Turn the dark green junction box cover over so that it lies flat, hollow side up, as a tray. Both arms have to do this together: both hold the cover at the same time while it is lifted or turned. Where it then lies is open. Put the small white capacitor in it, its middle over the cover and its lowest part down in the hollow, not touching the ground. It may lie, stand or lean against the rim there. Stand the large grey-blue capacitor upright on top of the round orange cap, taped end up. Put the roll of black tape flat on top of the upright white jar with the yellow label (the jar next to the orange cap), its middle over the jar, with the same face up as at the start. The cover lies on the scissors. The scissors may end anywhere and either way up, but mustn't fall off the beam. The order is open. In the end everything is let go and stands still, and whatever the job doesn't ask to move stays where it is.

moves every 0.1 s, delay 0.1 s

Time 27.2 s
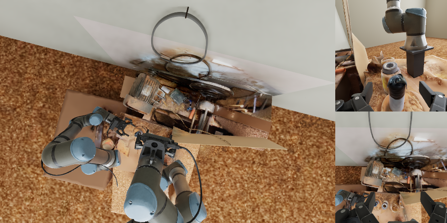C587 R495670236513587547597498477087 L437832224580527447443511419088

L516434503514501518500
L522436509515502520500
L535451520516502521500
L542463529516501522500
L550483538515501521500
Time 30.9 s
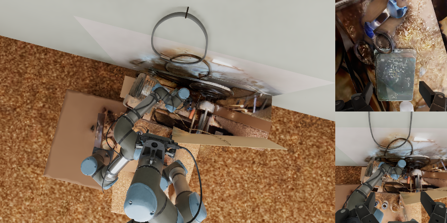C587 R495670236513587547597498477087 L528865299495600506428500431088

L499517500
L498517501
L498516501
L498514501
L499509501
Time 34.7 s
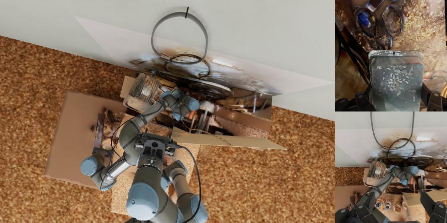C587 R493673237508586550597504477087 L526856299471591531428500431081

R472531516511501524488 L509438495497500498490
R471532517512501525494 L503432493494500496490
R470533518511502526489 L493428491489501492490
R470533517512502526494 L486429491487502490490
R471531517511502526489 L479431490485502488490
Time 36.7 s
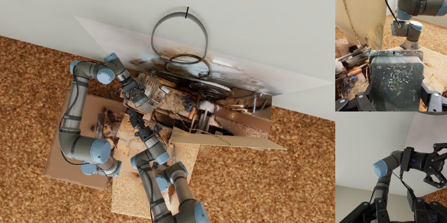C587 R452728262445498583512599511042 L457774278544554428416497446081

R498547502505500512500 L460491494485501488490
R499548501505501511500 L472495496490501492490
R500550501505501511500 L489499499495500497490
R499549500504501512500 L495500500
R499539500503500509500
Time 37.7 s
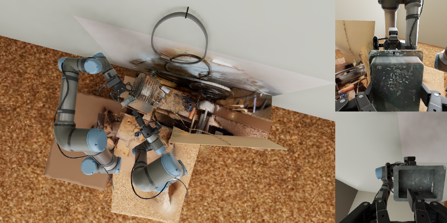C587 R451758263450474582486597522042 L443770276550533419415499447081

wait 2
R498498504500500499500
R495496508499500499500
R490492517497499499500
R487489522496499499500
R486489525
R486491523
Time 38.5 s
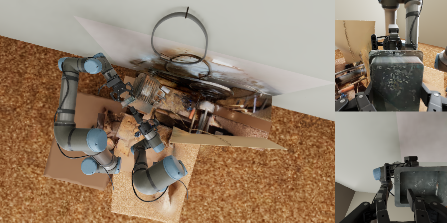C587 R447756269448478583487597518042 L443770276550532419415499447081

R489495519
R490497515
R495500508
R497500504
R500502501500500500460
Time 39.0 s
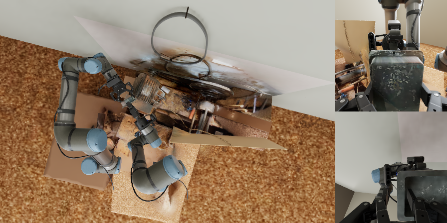C587 R443753276448478583487597518042 L443770276550532419415499447081

R500501501500500500460
R500501500500500500460
R500501500500500500475
R500500500500500500490
R500500500500500500492
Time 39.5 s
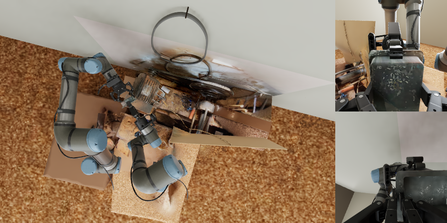C587 R443754276448478583487598518008 L443770276550532419415499447081

R500500500500500500492
R500500500500500500492
R500499501498500499492 L500500500499500499490
R499499502497500498492 L500500500497500498490
R498498504492500495492 L500499499493500495490
R497498505490500493492 L500498499489500493490
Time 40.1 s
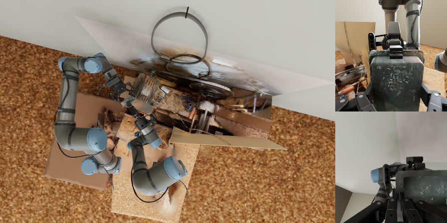C587 R443753276448481583489598515008 L443770276550530419415499447081

R495498508485500490492 L501497499485500490490
R495498509483501489492 L501497500483500489490
R494499511480501487492 L500496500480500487490
R493499511479500487492 L500495499478500487490
R493500511478500486492 L500495499477500486490
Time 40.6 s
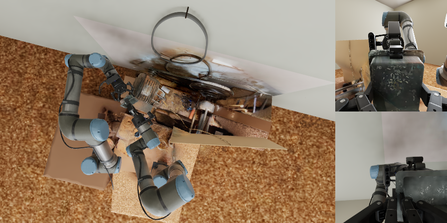C587 R440753280448511585505599490008 L443769276553500415415500447080

R494501510478500486492 L500495499477500486490
R495502509479500487492 L501496499479501487490
R495503509480500488492 L501496499480500488490
R496503507483500490492 L501497499483500490490
R496503505486500491492 L501497498485500491490
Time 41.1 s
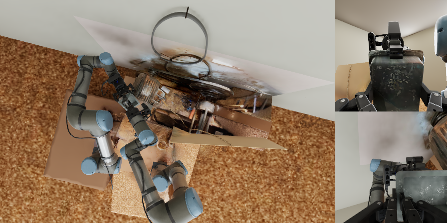C587 R438754285454549574525587458008 L443767276549462421415499448080

R498502503491500494492 L500498499490501493490
R498501502494500496492 L500498499493500495490
R499500501497500498492 L500499499497500498490
hold
hold
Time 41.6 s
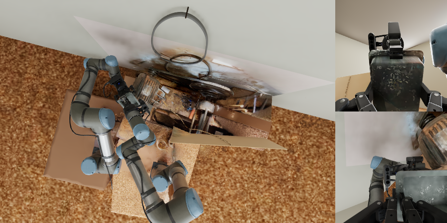C587 R437755286458561567531579448008 L443766275545448427415500448080

hold
hold
L500500500500500500514
L500500500500500500507
R503495497 L500500500500500500507
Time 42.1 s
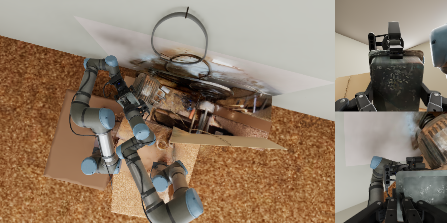C587 R437755286458561567531579448008 L443766275545448427415499448081

R505492492 L500500500500500500505
R514481479 L503502501503500502500
R520473469499499499492 L505504501506500505500
R527467464495496494492 L511509503513501512500
R529467465491492490492 L514511504518501517500
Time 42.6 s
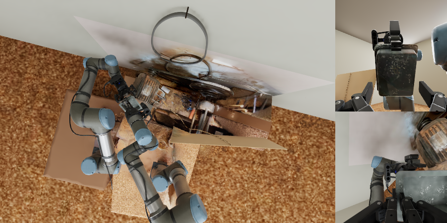C587 R442748278458562566533578447008 L445768276547454425415498448087

R531467469488490487492 L520516508525501523500
R530470470487489486492 L522518509528501526500
R530471472487488485492 L524519509531501528500
R531471472487488485492 L524519509530502528500
R535471472486488485492 L524519509530501528500
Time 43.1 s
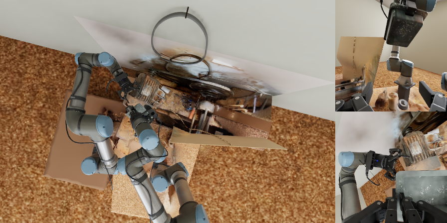C587 R455734264464581547556559441008 L453776279553506415416488447087

R538473471485488484492 L525520510530502528500
R545474470485487483492 L526520511530501528500
R549474469485487483492 L528521513530502528500
R556475469486488484492 L530522515530501528495
R560476469486488484492 L532522516530501528495
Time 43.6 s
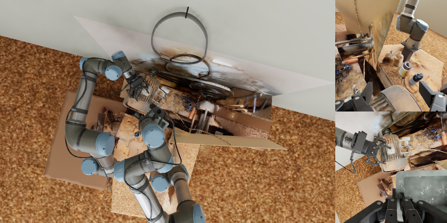C587 R474721251481596521579528445008 L465786285535564431423478441087

R558481472487489486492 L537523519530501528489
R553483476488490487492 L541524522530501528494
R537489483492494491492 L549526527530502528484
R525492489495496494492 L553529530530502528490
R510498495497498498492 L556532532530502528481
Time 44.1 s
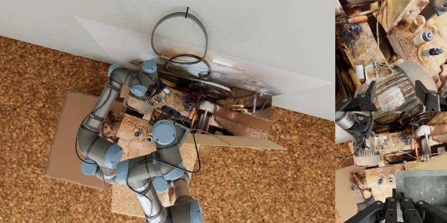C587 R497713240498600502589503454008 L483797295497595470431477431072

R505499498 L556535531530501527490
L552543527528501525484
L548550523526501524492
L537560515520501520490
L530566509517501516500
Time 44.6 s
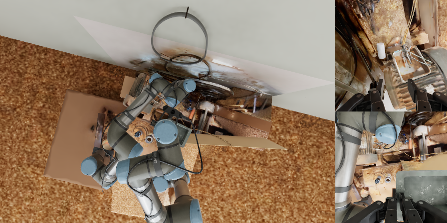C587 R498713239499600500590501456008 L506816307459590513438483423050

L517572501511501511500
L512573497509501508500
L505569494505500505500
L504563493504500504500
L502545494502500503500
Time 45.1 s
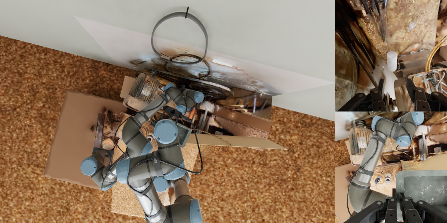C587 R499713239499600500590501456008 L513846308446580527440486421047

L502531496
L501514498
L500507499
hold
hold
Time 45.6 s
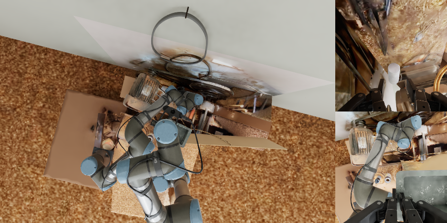C587 R499713239499600500590501456008 L514857306444578528440486421047

hold
hold
L497504502
L494509503501499500500
L487518507
L482523510501497500500
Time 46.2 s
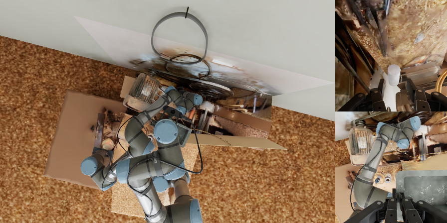C587 R499713239499600500590501456008 L513859307444578528440486421047

L482523509
L486518507
L488517505
L489516506
L489515505
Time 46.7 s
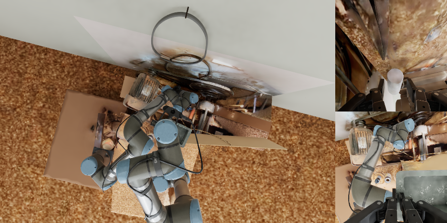C587 R499713239499600500590501456008 L506867310444578528442487419047

L490514504
L493509503
L497504502
L499502500500500500460
L499501500500500500460
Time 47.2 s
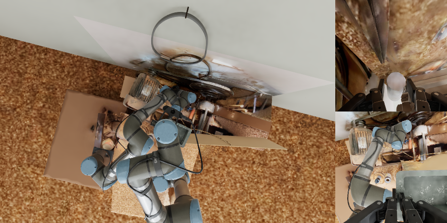C587 R499713239499600500590501456008 L504871311444578528442487419047

L499501500500500500460
L500499500499500500465
L500499500499500500465
L500499501500500500465
hold
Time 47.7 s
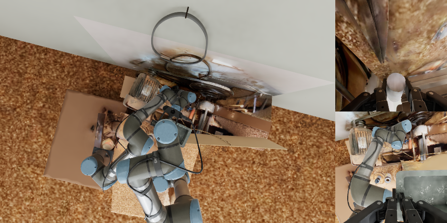C587 R499713239499600500590501456008 L503871311444578527442486420035

hold
hold
hold
L503495498
L507490496
L518475491
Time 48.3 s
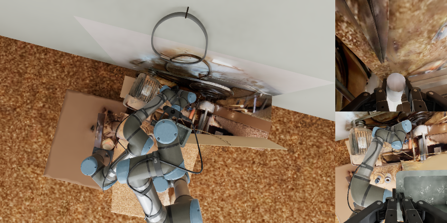C587 R499713239499600500590501456008 L504870311443578527442486420035

L527463487
L532451485500500498490
L530448485499499497490
L521438487497498492490
L514431489496498488490
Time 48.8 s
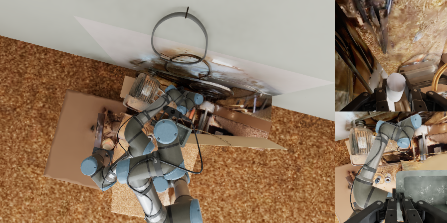C587 R499713239499600500590501456008 L514853306445579526443487419035

L507425490495497484490
L505425491495497484490
R500507503 L500425492494496483490
R500513506 L495425493493497481490
R502531514500501499492 L479431496492495476490
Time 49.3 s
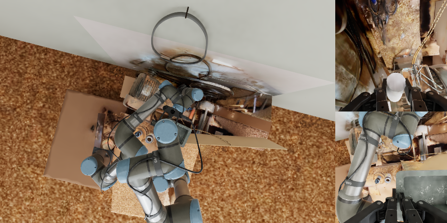C587 R498714240499600500590501456008 L517821301464592517444493417035

R504542519500502499492 L466437499490495472490
R505558525 L448453504489494470490
R505562528500503500492 L441465508489494469490
R505567530 L433478509490493469490
R506567530500503500492 L432481510490494469490
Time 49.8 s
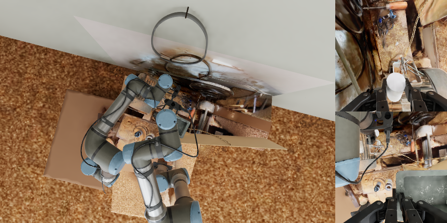C587 R500736250500600500588500453008 L498800302506600500451503413035

R506569530499503500492 L437485510491495473490
R506569530499503500492 L443487510492495475490
R506569529 L460490507494496483490
R507569528499502500492 L472492504496497488490
R509569527 L490495502498500495490
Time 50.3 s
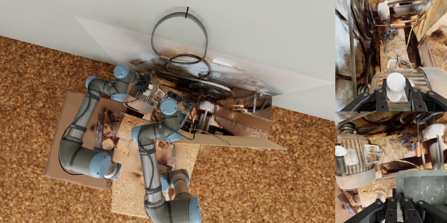C587 R503767263500600499586500450008 L473794306542590489460508408035

R510569527 L496497500
R510570526 L501498500
R511570526
R512570525
R513570524
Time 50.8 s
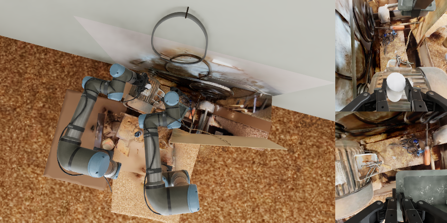C587 R507798275500600498586499449008 L471794307545589488461508408035

R513571523
R513571523
R514571519
R514572515
R515574505
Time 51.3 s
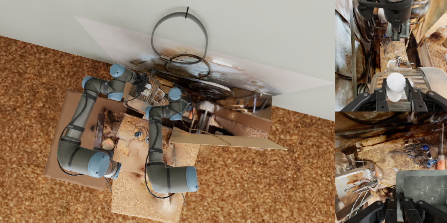C587 R513829286500600499586499449008 L471793307545588488461508408035

R515574499
R514568493
R513561492
R509544493
R507530495
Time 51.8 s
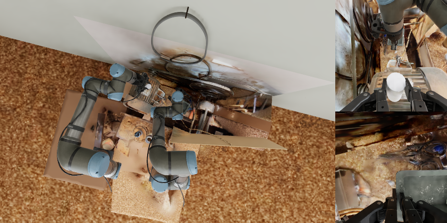C587 R519859285500600498586499449008 L471793307545588488461508408035

R503513498
R501506499
hold
hold
R498501495500501499492
R496502491
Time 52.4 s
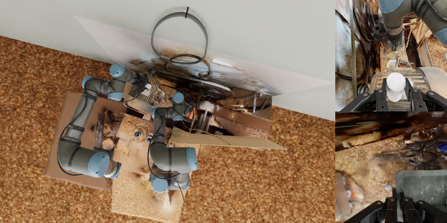C587 R520865284500600498586499449008 L471793307545588488461508408035

R493503483
R491503480
R493506485
R496507494
R499506501
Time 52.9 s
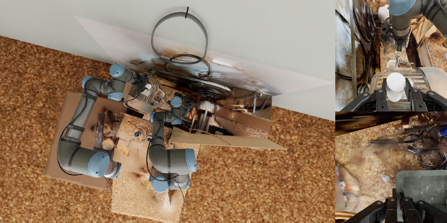C587 R518867277501600498585498448008 L471793307545588488461508408035

R499507500
R499504499
R499502499
R500500499
hold
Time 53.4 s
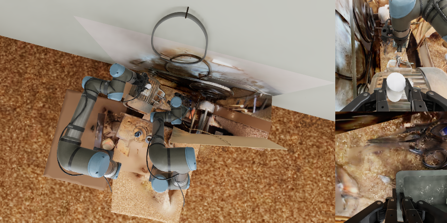C587 R517869277501600498585498448008 L471793307545588488461508408035

hold
R499500501500500500520
R498499501500500500520
R498499501500500500520
R499499501500500500510
R501492501
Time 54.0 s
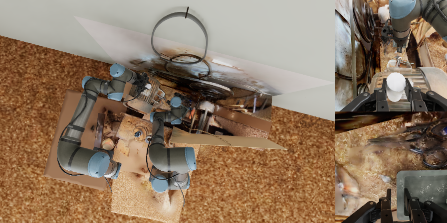C587 R517869277501600498585498448028 L471793307545588488461508408035

R502485500
R501465500
R500451500
R497433500
R494428498
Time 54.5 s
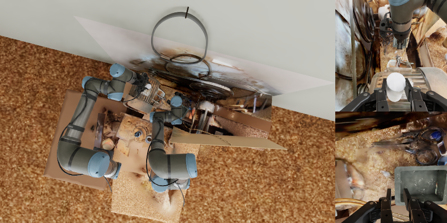C587 R517856277501600498585498448028 L471793307545588488461508408035

R491423496
R490424495
R489424495
R489424496
R489424495
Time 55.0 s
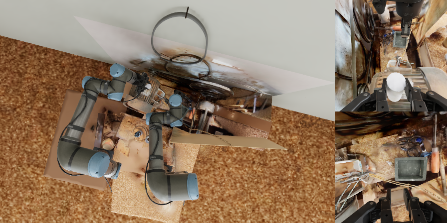C587 R513823275501600498585498448028 L471793307545588488461508408035

R489424495
R489425492
R489425491
R490425486500500500508
R490425484500500500508
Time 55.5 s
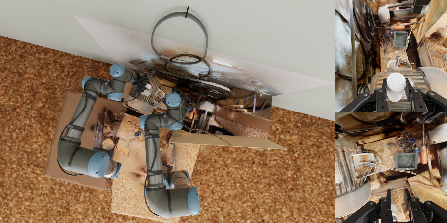C587 R509789271501600498585498448028 L471793307545588488461508408035

R490427479501500500515 L506501497501500502490
R490428477501500500508 L513502493501500504490
R490430472501500500517 L530504484503500511490
R490430470500500500510 L543505478504501516490
R491432467500500500521 L558509471505502521490
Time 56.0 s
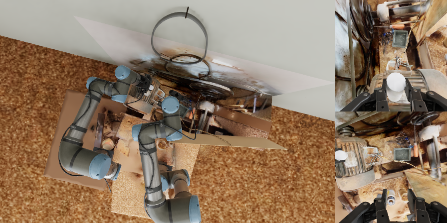C587 R504757261501600498585498448048 L477794303538592490460507409035

R491432467500500500512 L562510468505502523490
R491433466500500500523 L565514465505502524490
R490433465500500501512 L564516465505501524490
R491438468500500501520 L561525466505501523490
R492444471501500500509 L559532466505501523490
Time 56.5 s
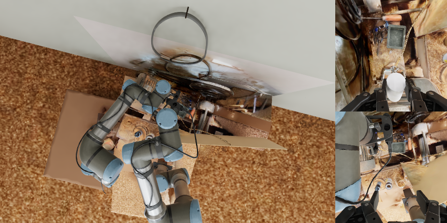C587 R500727246501600498585498448076 L505799289503600498456499410035

R495460480501500500511 L551545468504502521490
R497473486 L546552469504502520490
R499488494 L535562473503502517490
R499495498 L530566475503501515490
L523571478503501513490
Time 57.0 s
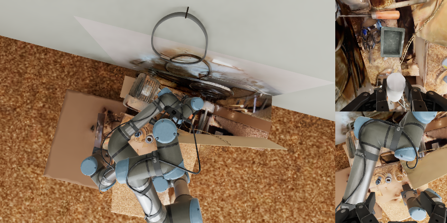C587 R499712239500600499585499448087 L526819275473596505455492411035

L522572478503501512490
L516569483502501509490
L511564488501500506490
L504547495501500503490
L502533497
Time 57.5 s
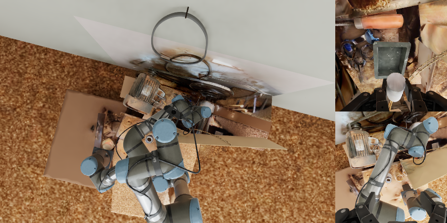C587 R498712239500600499585499448087 L534848268459591508456488411035

L500516499
L499509499
L499503499
L499503499
L500503500
L500502500
hold
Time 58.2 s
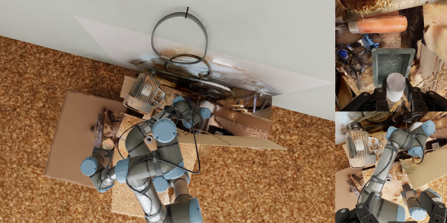C587 R498712239500600499585499448087 L534854267459591509456489411035

hold
hold
L500507499
L500513499499499500490
L500523499
L500527499499498499490
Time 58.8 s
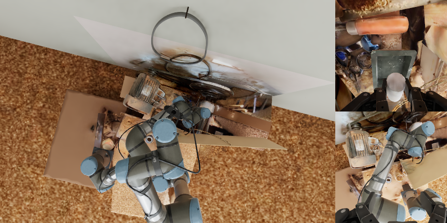C587 R498712239500600499585499448087 L534857267459591508456488411035

L499525500
L499519500
L499513500
L500510500
L500505501
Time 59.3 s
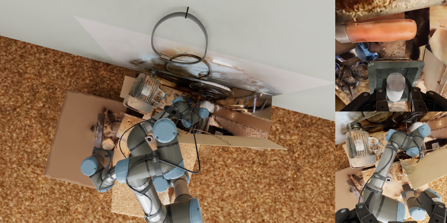C587 R498712239500600499585499448087 L534866267459591507457488410035

L499503500
hold
hold
hold
hold
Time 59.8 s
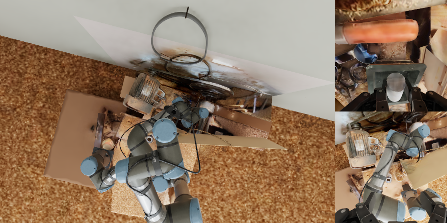C587 R498712239500600499585499448087 L534867267459591507458488410035

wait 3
L500499501500500499514
L500499501500500499509
L500499500500500500509
L501499500500500500505
L501493500
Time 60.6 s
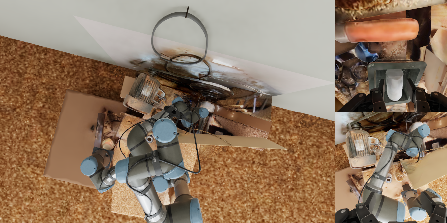C587 R498712239500600499585499448087 L534866267460591507458488410045

L500488499
L500465499
L500447500
L501435500500500500533
L501436500500500500533
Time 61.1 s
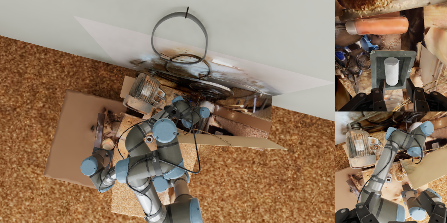C587 R498712239500600499585499448087 L534854267460591507458488410044

L501451500500500500540
L501466500500500500531
L500485500500500500519
L501492500500500499507
hold
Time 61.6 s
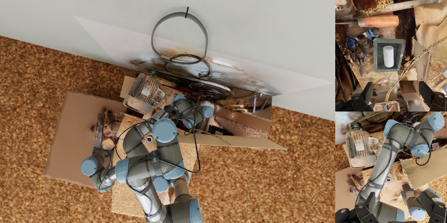C587 R498712239500600499585499448087 L534837267459591507458488410088

hold
hold
hold
hold
hold
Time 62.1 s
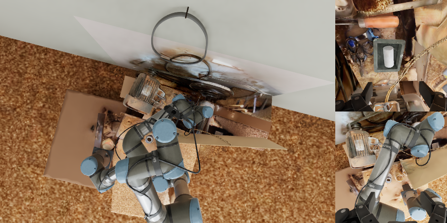C587 R498712239500600499585499448087 L534837267460591507458488410088

hold
hold
hold
hold
hold
